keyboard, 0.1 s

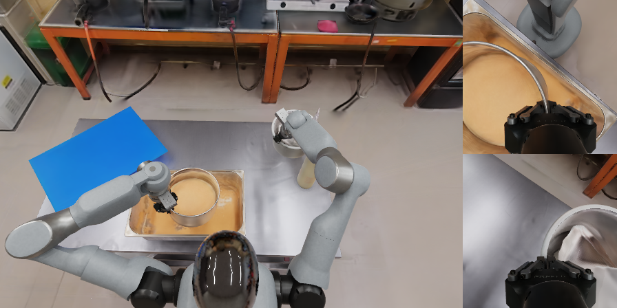R 217 1070 766, -11 92 39, 82 -14 55, 6. L -250 1058 397, 1 100 -1, -78 0 -63, 8. Camera 1304, 0 84 54, 100 0 0

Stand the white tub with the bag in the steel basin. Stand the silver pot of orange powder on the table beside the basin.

R> a7 r13 s9 q1 x6 L> a1 r12 w6 x8
